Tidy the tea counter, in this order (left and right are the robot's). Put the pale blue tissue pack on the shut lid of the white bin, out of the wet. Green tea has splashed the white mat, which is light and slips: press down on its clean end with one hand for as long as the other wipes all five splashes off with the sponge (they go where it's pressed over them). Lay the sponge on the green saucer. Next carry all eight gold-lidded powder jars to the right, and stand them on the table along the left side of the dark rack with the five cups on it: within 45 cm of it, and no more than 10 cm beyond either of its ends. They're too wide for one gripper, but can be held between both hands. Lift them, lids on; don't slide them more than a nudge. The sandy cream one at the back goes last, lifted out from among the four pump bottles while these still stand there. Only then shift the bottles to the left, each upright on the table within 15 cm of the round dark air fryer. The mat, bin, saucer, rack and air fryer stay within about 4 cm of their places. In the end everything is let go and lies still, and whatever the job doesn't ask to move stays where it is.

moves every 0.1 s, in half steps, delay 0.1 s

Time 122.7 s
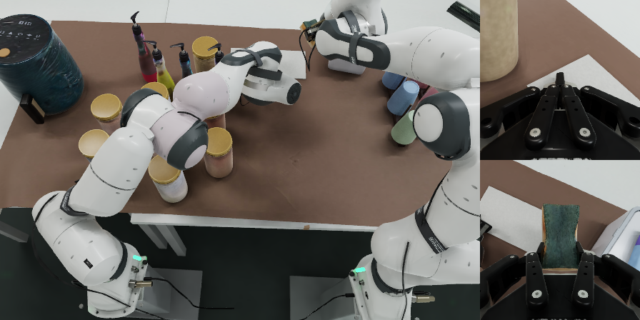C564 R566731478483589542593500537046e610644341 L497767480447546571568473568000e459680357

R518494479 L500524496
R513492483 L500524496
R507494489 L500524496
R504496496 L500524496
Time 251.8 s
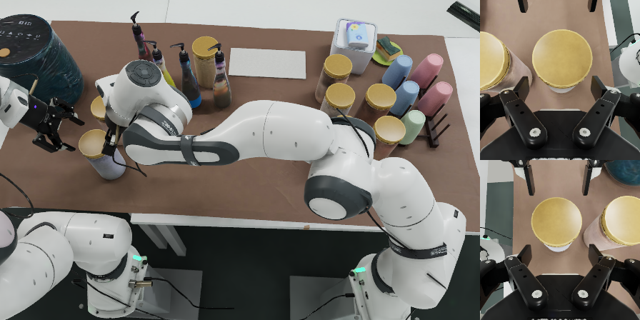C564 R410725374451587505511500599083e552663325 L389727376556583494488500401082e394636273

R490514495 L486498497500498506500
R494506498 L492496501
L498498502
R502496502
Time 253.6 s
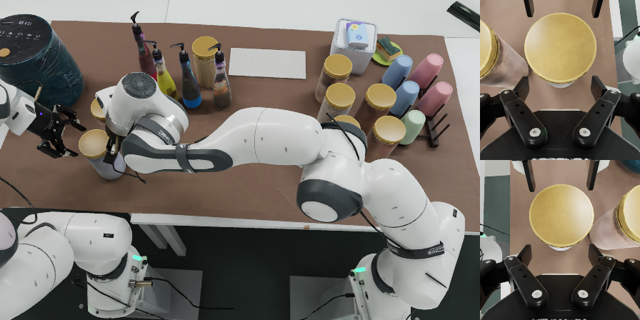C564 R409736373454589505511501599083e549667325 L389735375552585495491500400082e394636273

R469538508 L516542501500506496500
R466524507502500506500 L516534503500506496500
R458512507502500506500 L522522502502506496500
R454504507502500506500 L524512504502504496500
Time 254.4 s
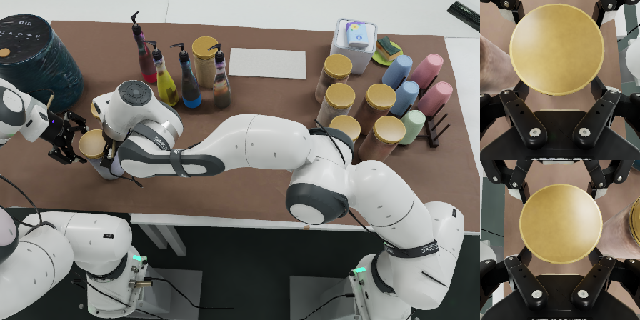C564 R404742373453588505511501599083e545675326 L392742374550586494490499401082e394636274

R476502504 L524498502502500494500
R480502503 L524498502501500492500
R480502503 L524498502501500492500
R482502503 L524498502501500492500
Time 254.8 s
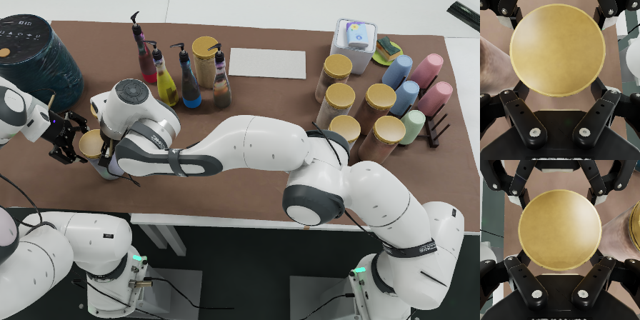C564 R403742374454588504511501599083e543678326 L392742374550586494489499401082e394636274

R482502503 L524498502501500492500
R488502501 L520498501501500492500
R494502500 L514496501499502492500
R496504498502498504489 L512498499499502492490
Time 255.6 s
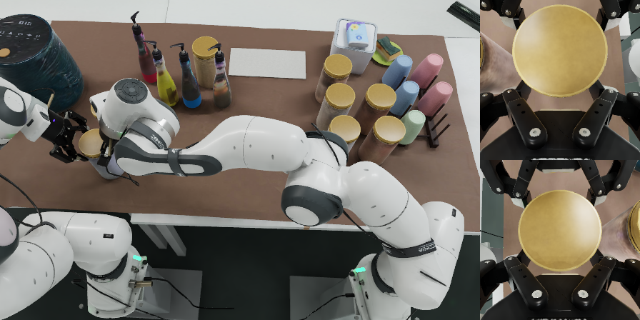C564 R402742374454589504512501599083e543679326 L392742375550586495491500400078e394636274

R498504498 L512500495500504494494
R498504498 L512500495500504494490
R498504498 L512500495500504494490
R498504498 L512500495500504494490
R498504498 L512500495500504494490
R498504498 L512500495500504494490
R498504498 L512500495500504494490
R498504498 L512500495500504494490
R498504498 L512500495500504494490
R498504498 L512500495500504494490
R498504498 L516500497500504494514
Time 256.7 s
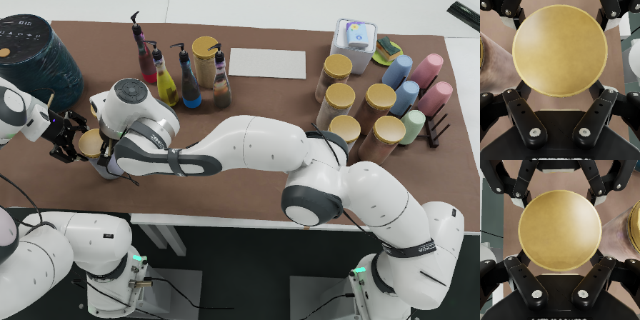C564 R402742374454589504512501599083e543679326 L392742375550586495491500400078e394636274

R498504498 L520502497500504494506
R498504498 L520502497500504494506
R498504496 L514500499500504494500
R502504498 L504496500
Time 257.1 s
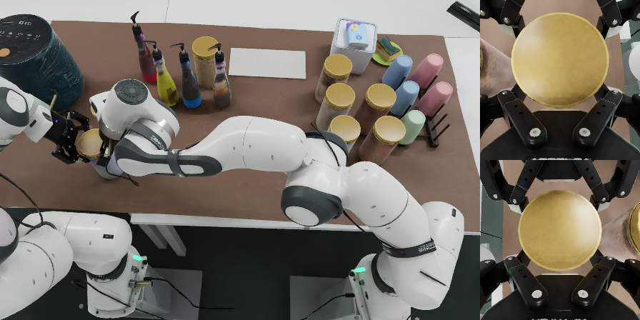C564 R402742374453588505512501599083e543679326 L394742375551586495490500400084e394636274

R502504498 L504496500
R502504498 L504496500
R502504498 L504496500
R502504498 L504496500500502496487
R502504498 L504496500500502496487
R502504498 L504496500500502496487
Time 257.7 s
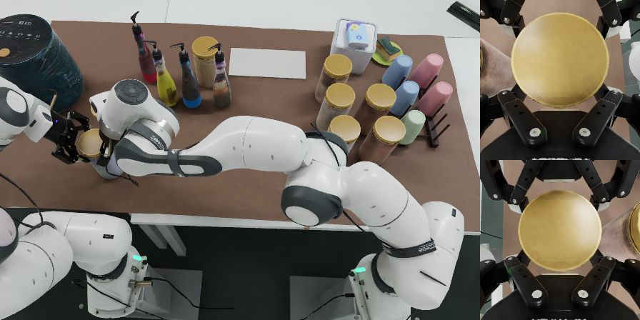C564 R402742374453588505512501599083e543679326 L394742375551586495490500400084e394636274

R502504498 L504496500
R502504498 L504496500
R502504498 L504496500
R502504498 L504496498
R502504498 L504496498
R502504498 L504496500
R502504498 L504496500
R502504498 L504496500
R502504498 L504496500
R502504498 L504496500
R502504498 L504496500
R502504498 L504496500
R502504498 L504496498
R502504498 L504496500
R502504498 L504496500
R502504498 L504496500
R502504498 L504496500
R502504498 L504496500
R502504498 L504496500
R500484498 L504482500
R500464500 L504466500
R510434501 L514436499
R518404501 L522406500
R546398503 L550400500
R570406501 L574406500
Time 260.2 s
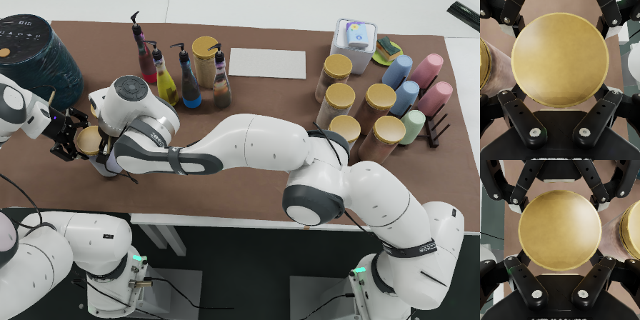C564 R402737375453588505512500599083e544676326 L395737376551586495490500400084e394636272

R590422499500496502490 L594424497
R604440500 L608440498496500494490
R610450500498494502490 L616452499496500494490
R614460500496494504490 L620462499496498494490
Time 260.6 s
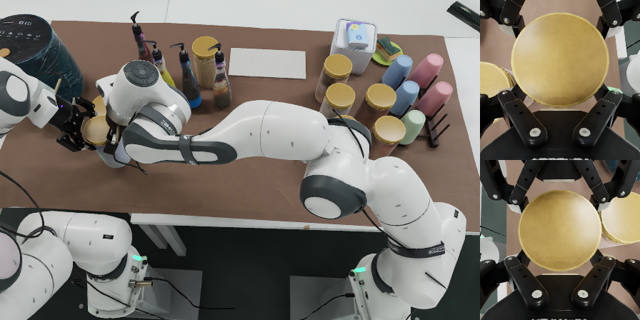C564 R412727377453588506512499599083e552664326 L405727378551586496490502400084e395638267

R592468497498494504490 L596470495496498494490
R590474499498494504490 L594476499496498494490
R592476503498494504490 L596478501498500494490
R601476509498494506490 L605478508498498494490
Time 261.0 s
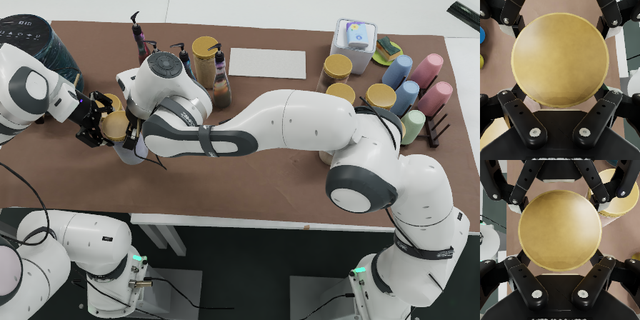C564 R425724379454589505511500599083e562653325 L418725380551586496491501400084e395639266

R585476506498494506490 L589478505
R589478507498496506490 L593480507
R591480511500498506490 L595482511
R600482517500496506490 L604484516
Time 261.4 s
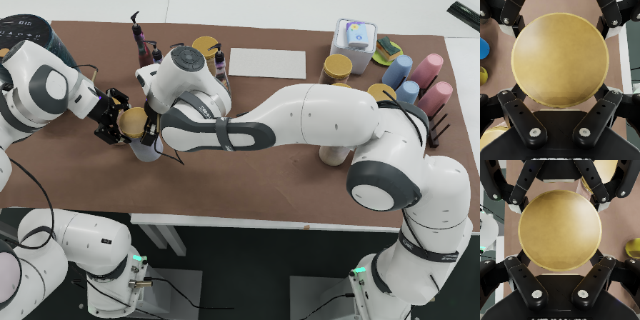C564 R437723381454589504509500600083e570646323 L429724382551586497493501400084e395639267

R583482514498498506490 L589486513
R587486516498500506490 L592488517496504496490
R592488519498500506490 L596490521496504496490
R600490527498500506490 L604492526496504496490
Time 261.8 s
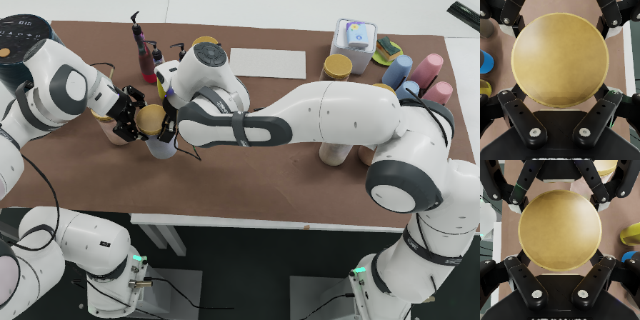C564 R448723383454589504507499600083e577641321 L441724384552586498495501400084e394638269

R584488524498500506490 L590490525496506496490
R588488526499502508490 L592490527496506496490
R590488529499502508490 L597490531496508496490
R601490533499502508490 L605492534498506498490
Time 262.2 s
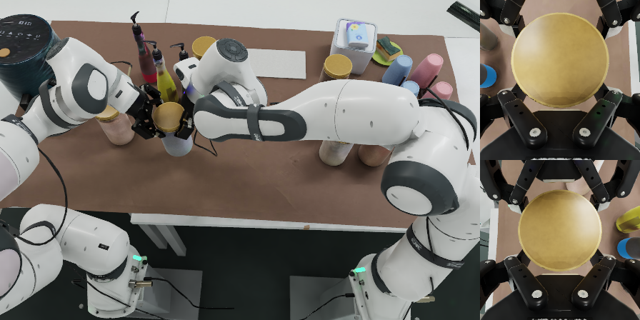C564 R459724387454589503506500600083e583638318 L452725387552585499496501400084e395635275

R586488528498502506490 L590490529498508498490
R590490527500504506490 L595492531498508498490
R592490529498504506490 L599494531498508498490
R603494532498502506490 L607496534498508498490
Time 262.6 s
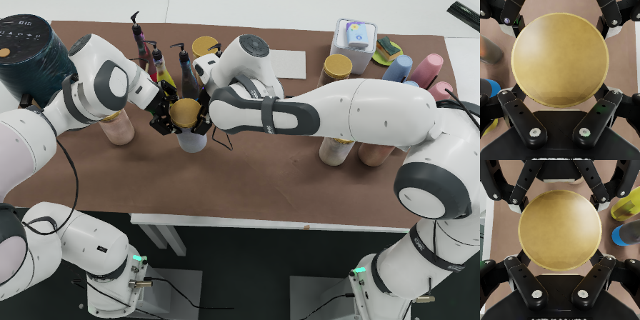C564 R470725390454589503505500600083e588635316 L463725391552585499497501400084e397633282

R588492528498502506490 L593494531498508498490
R592492529498504504490 L597494531498508496490
R598492529 L603496532496508496490
R607494530 L611496534496506496490
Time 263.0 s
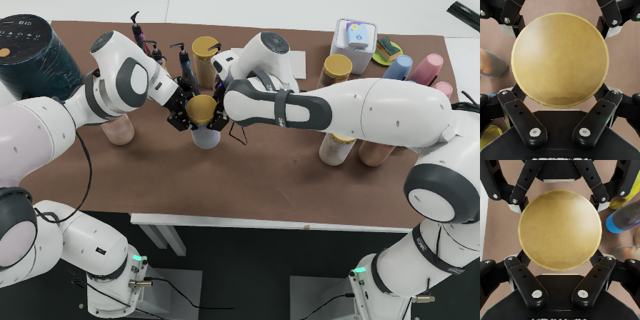C564 R481726394453588503505499600083e592633313 L474727395552585500497501400084e401631289

R592492525 L596494529496506496490
R596492527 L601496531496506498490
R600494529498502506490 L605498530496506498490
R609496530 L613498534496506498490
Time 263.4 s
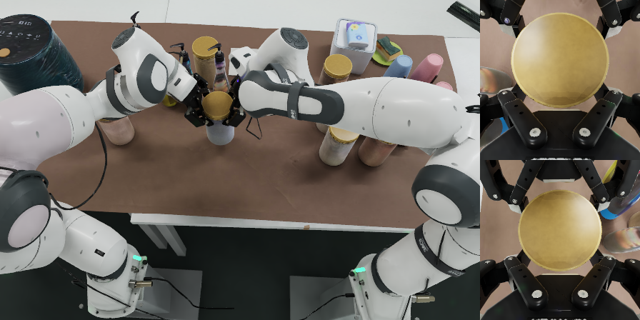C564 R492727399454589503505499600083e595632311 L485728399552585500497501400084e405630298

R594494525 L598498529496506496490
R596496525 L600498529496506496490
R598496527 L603500530496506496490
R607496530 L611500534496506496490
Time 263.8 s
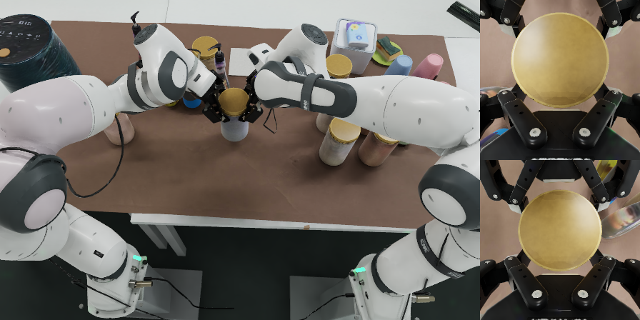C564 R503729403454589503504499600083e598631309 L496729403552586500498501400084e410630306

R592494525 L596498529496506496490
R596496527498502506490 L601500531496506496490
R598498529 L603502530496506496490
R607498530 L611502534498504498490
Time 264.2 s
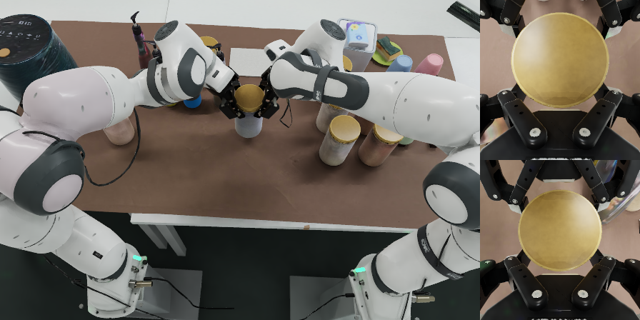C564 R515730407454589502504500600083e600631309 L507730407552585500498501400084e416631313

R590496523498500506490 L594500529498506498490
R592498525498502506490 L596502529498506498490
R592498529500502506490 L597502533498506500490
R601498533501502508490 L605502536498506500490
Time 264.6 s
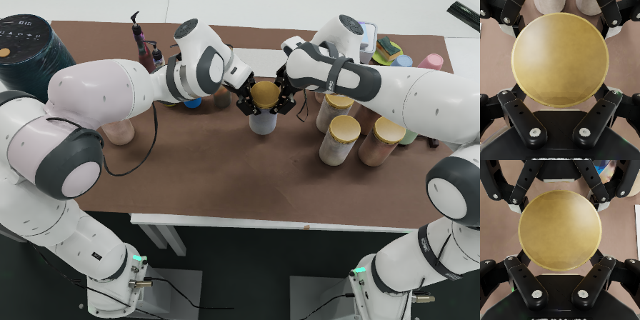C564 R526731411454589501503500600083e602630309 L519732411553585500499500400084e422633321

R584496526501502508490 L588500530498508502490
R586504528501502508490 L591506531498508502490
R588508530501502508490 L593512533498508502490
R574508525501502508490 L578512528500506502490
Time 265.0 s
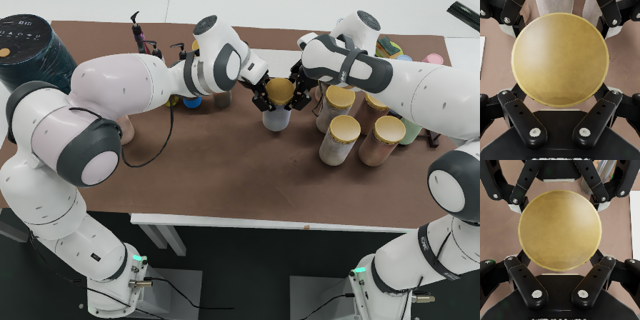C564 R538732415455589501503501600083e604630310 L530733415554584499499500400084e427637328

R558520520501502508490 L562524523500506502490
R539530515501502508490 L544534519500506502490
R523530510501502508490 L527534514498506502490
R515526509503502508490 L517530513500506502490
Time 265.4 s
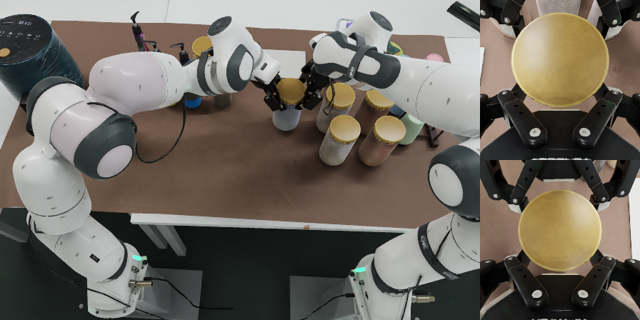C564 R545736417455589500503501600083e604631311 L538736417554584499499499400084e432640333

R511520509503502508490 L515526513500506502490
R511516509503502508490 L515522513502506502490
R509514509503502508490 L513520513502506502490
R509514509505502508490 L513520513502506500490
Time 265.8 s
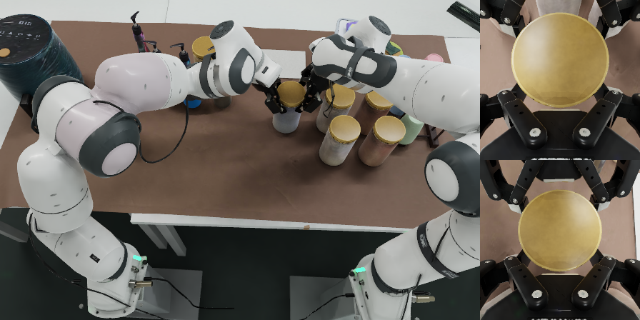C564 R546739417455589500503502600083e604631313 L538740417553585499499499400084e433641334

R509510507505502508490 L513514511502506500490
R509506507503502508490 L513510511502508500490
R508502505503502508490 L513506511502508500490
R507500508503502508490 L511504511502508500490
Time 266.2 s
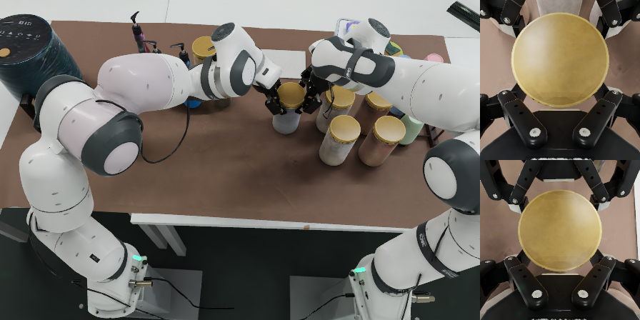C564 R546741417454589500503502600083e604631313 L538741417553585499499499400084e434642335

R511498507503502508490 L509504511502508500490
R515498507503502508490 L505504512502508500490
R521498506502502506490 L497504510502506500490
R528498504502502506490 L489504511502506500490
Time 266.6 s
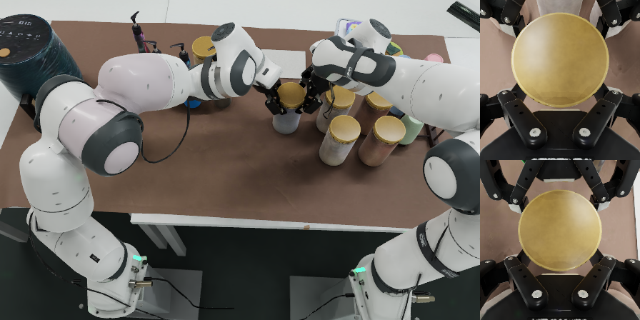C564 R546741418453589500503501600083e604631314 L538742418553585499499499400084e434642335

R538498505502502504514 L479502510502506500514
R548496504502502504505 L469502510502506500500
R552490504502502504505 L465496511500506500500
R552484500 L461490509500506500500
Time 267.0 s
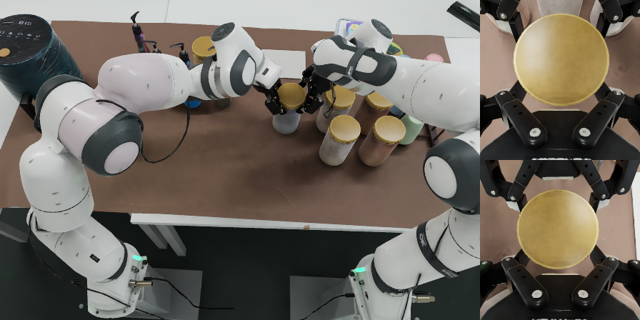C564 R548741419453588501503500600087e604631314 L538741418553585499499499400087e434641335

R531468488 L466476507
R512450477 L472464504
R504426474 L474446504
R504406472496496504500 L474434504
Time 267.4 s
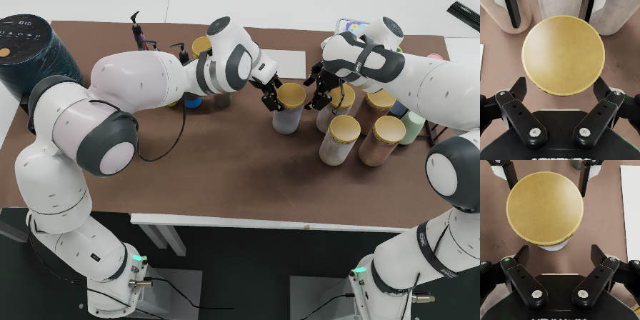C564 R553739422453588504505498600088e605631313 L536737418554584498498499400087e432640333

R508406471 L475436508
R512414471494500500500 L477442512
R512442471492500499500 L479466516
R512466471492500499500 L479488518500500506500
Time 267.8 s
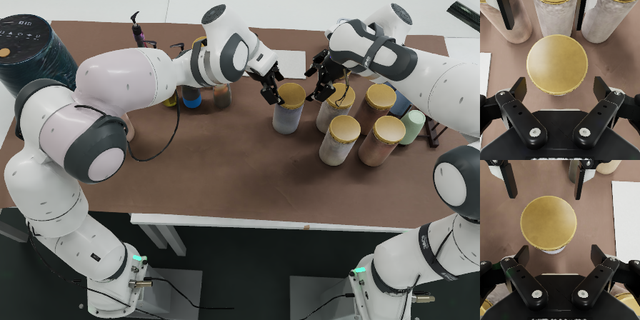C564 R552728422451587505503497600088e607630308 L536726417555583498496500400087e429638330

R512482473492500499500 L479506520501500508500
R512488473492500499500 L480512522499500508500
R512490473492500499500 L482512521499498508500
R512490473492500499500 L482512521498498506500
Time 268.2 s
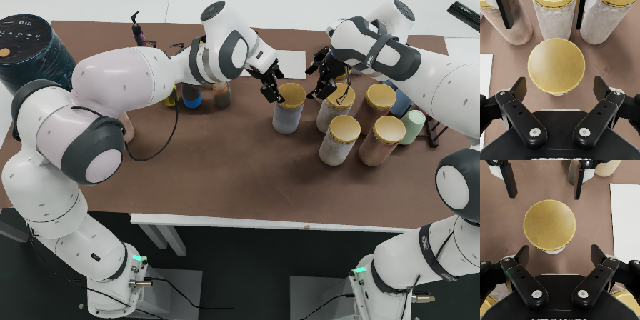C564 R552726421451587504503497600088e607630307 L535724416555583498496500400087e428637329

R510488477494500498500 L487510519
R507488483 L493508515
R503492490 L501506510
R500498494 L506506506
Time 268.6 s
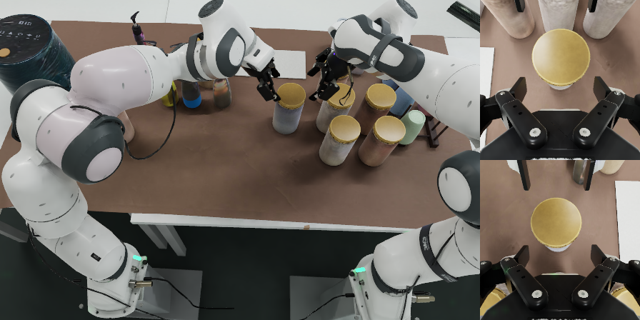C564 R554724419451587502503500600088e607630306 L532725418553585498497499400087e428637329

R500504496 L506504504
R500506498 L504502502
R500506498
R500504498
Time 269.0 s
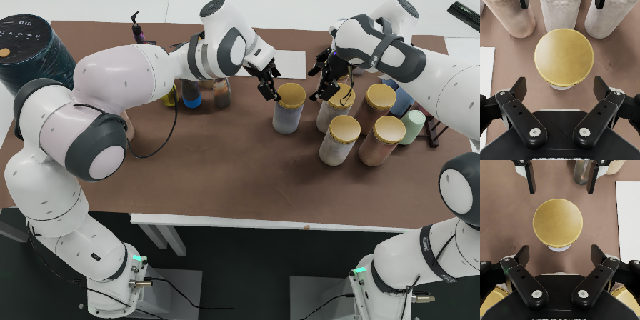C564 R554724418451587501503500600088e608629305 L533726419553585497497499400087e428638330

hold
hold
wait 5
R479496510502500500495 L487488483502502500495
R461492517502500500495 L474478470502504502495
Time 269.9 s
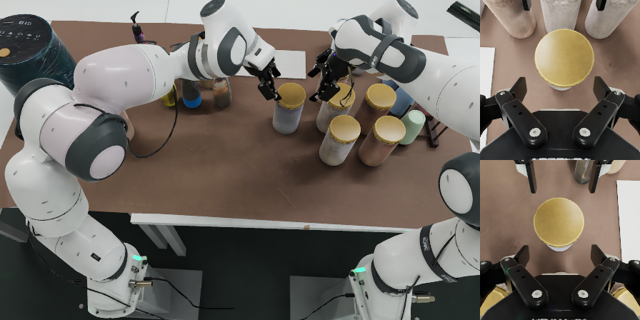C564 R554724418452587501503500600088e608629305 L533726419553585497497499400087e428638330

R434490523500502500500 L451464456
R414488530 L428458443502506502500
R403490537498504502500 L409454437502508502500
R425498538 L420468450502506502500
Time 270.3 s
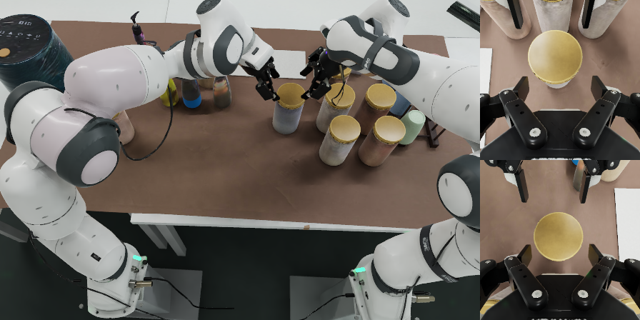C564 R546722418452587503504499600082e606630305 L530721415553585496495499400082e426636326

R423506540498504502500 L413474456504508502500
R419510538498506502500 L407480461504510502500
R405510537498508502500 L399480459504512502500
R416510532496506502500 L413482466504510502500
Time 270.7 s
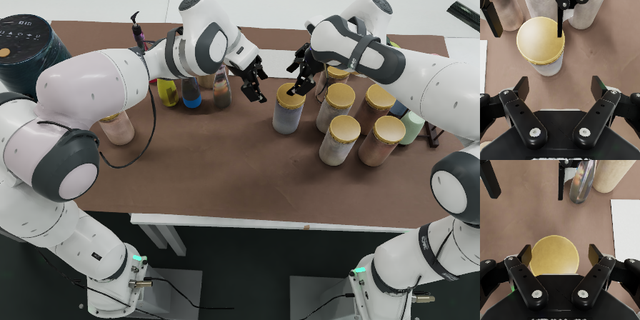C564 R536721421451587504506498600082e604630308 L520716410552585494492498400082e419632318

R412512527496506504500 L409482469504510502500
R409514523498508504500 L404484471504512502500
R399516520498510504500 L394486472504514502500
R413516517498508504500 L410490477506512500500
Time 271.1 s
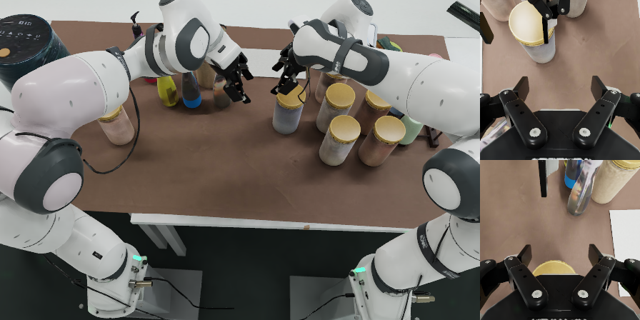C564 R524721421450587506510498600082e601631312 L508713407550586492489498401082e414631312

R412520509498510504500 L408490479506512500500
R412524505498512506500 L404492479506512500500
R404528499496514506500 L394492480504514500500
R420528500496512506500 L412494482504512500500
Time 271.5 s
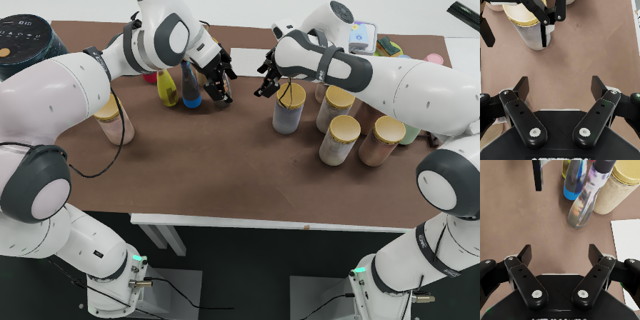C564 R513722420449586510515498599082e599632313 L496711406549587490484498401082e410630307

R417530496496512506500 L411494487506512500500
R415530494496514506500 L409496489506512500500
R407532489498516506500 L399498489506514500500
R421528490498512506500 L415498488504512500500
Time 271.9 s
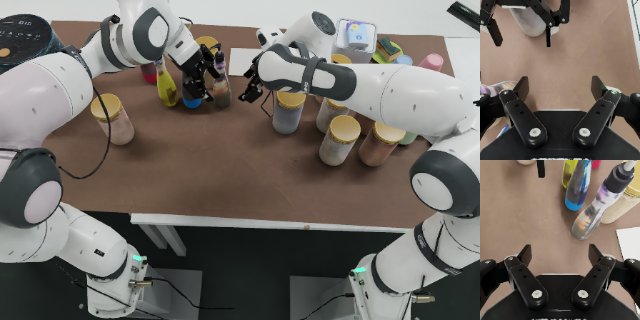C564 R502724418448584513521498598082e596633315 L484709406547587489480498402082e407630304

R421528490498510504500 L415498490504512498500
R419528490496512504500 L413500492506514500500
R409528491496512504500 L403502495506514500500
R421524496496510504500 L421500494506512498500
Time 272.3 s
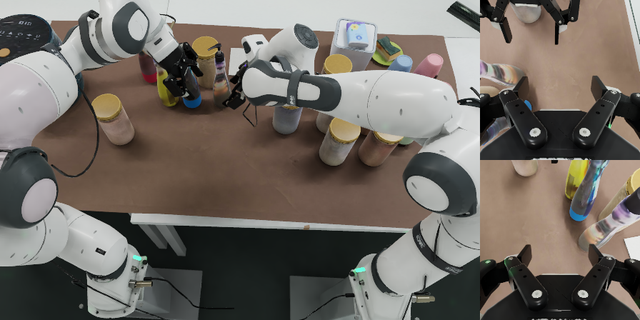C564 R491726414447583516526498597082e593634316 L471709407546588487476498403082e405630303

R414522498498510504500 L419500494504512498500
R408520503498510504500 L415500494504514498500
R396520502498510504500 L406502497504516498500
R410520503496508504500 L424498498506514498500
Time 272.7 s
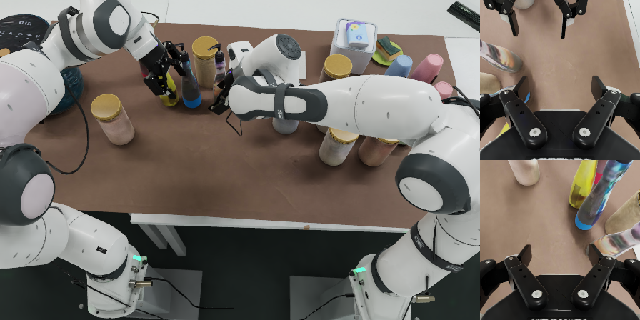C564 R481727411447582519530498595082e589635318 L459710407544588485472498404082e403630302

R408520505496508504500 L424498500506512498500
R406518507496508504500 L422498500506514498500
R396518506498508504500 L412498503504514498500
R410518509498508504500 L428496501504512498500
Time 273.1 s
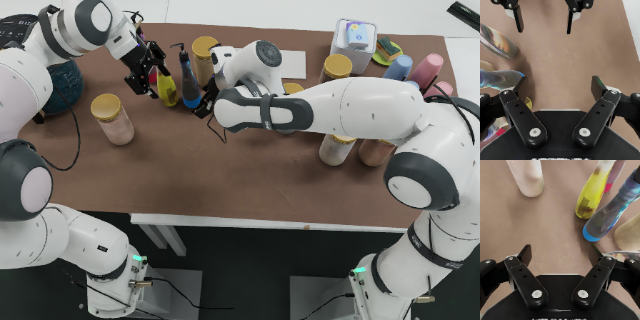C564 R469727408446582521533498594082e585638321 L447711408543589484469498405082e402630302

R408520509498508504500 L424500504504512498500
R404520509498508502500 L422506506504514498500
R396518508498508502500 L412510509504514498500
R411518511498506502500 L428510509504512498500
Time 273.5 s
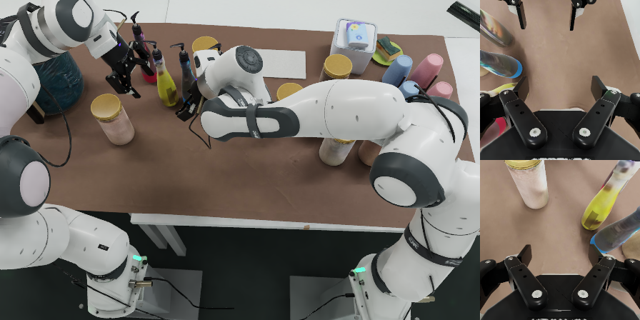C564 R458727406445581522536499593082e579641323 L435711408542589483466498406082e401630302

R406518509498506502500 L427514511504512498500
R405518511498506502500 L423518512502514498500
R396516510498508502500 L413522513502514498500
R410520509498506500500 L429520513502512498500
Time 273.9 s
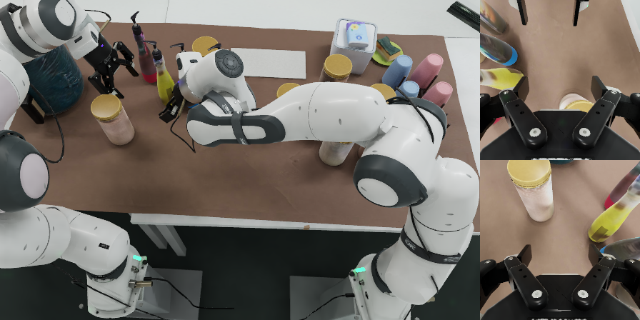C564 R446726404444580524538499592082e573645324 L423712409541589482463499407082e400630303

R408522507498506498500 L427524513502512498500
R404520507498506498500 L425528512502512500500
R396518506498506498500 L415532510502512500500
R410518507 L430526509502512498500
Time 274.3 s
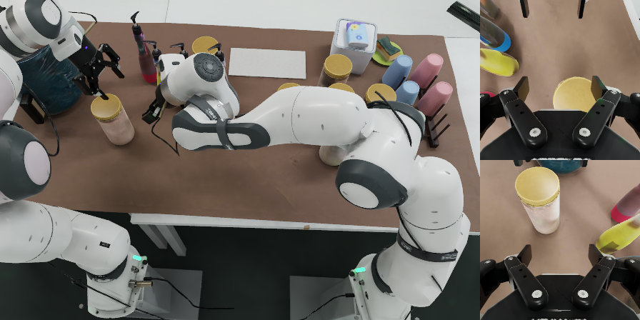C564 R435726403444579525541500591082e566650325 L411716410540590482460499408082e400630306

R412520507498506498500 L434528509502510498500
R418522508 L440530506502510498500
R420522508 L442532506502510498500
R426522507500504498500 L446530506502510498500
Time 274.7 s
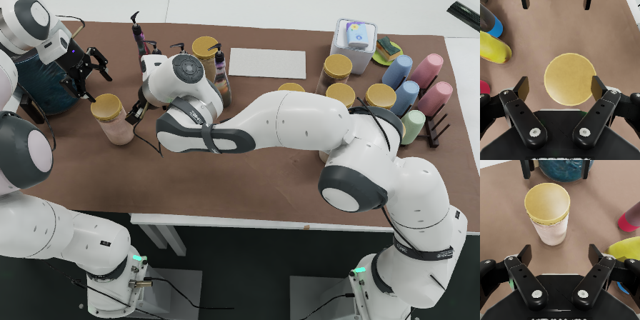C564 R424725401444579526542500591082e559656326 L401720410539590481459498409082e399630310

R434522507 L454526507502508498500
R451524510 L467518509502508498500
R456524507 L473516508504508498500
R462522507500504498500 L476514506504508498500
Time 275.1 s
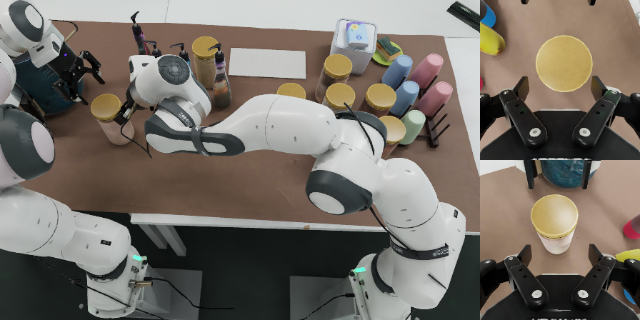C564 R417725401444579526543501590083e555661327 L396723410539590480458498409082e399631312

R464522505 L476516506504508498500
R464522505 L476516506504506498500
R466524503 L474518506504506498500
R466524503 L474518506504506498500
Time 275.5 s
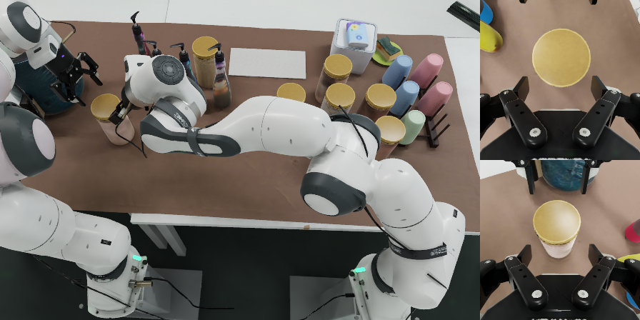C564 R414724401444578526543501590083e553664327 L393724410539590480458498409082e399631313

R470526504 L479516508504506498500
R474526504 L483512509504506498500
R480526503 L489510509504508498500
R482526503 L491508509506508498500
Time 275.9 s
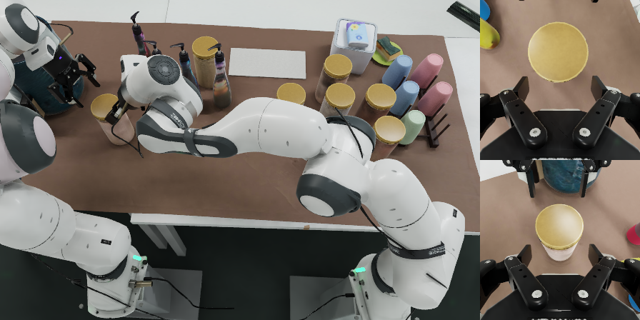C564 R412724401444578526543501590083e551666327 L391726410539590479458497409082e399631314

R486526503 L493506509506506498500
R486524503 L493506509506506498500
R486520503 L493506509504504498500
R486510503 L494506506
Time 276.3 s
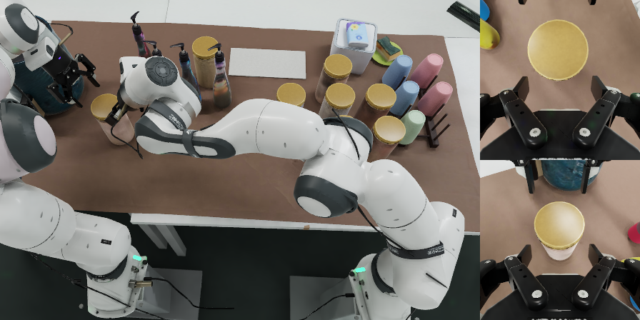C564 R411727401445579526544501590083e550668327 L391726410539590479456499410082e399631315

R490500503 L498504506
R496494502 L502500504
R502492502 L504498504
R504494500 L506498502
